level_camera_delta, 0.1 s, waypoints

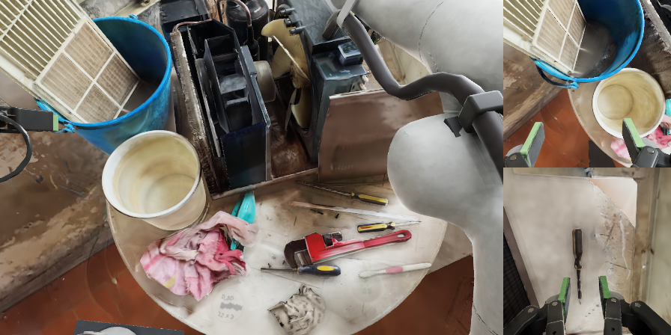R 239 687 643, 0 100 6, 100 0 9, 38. L -369 444 289, 4 88 48, 100 0 -8, 91. Camera 844, -5 91 42, 100 6 0

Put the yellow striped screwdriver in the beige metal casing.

R499499495500500500499
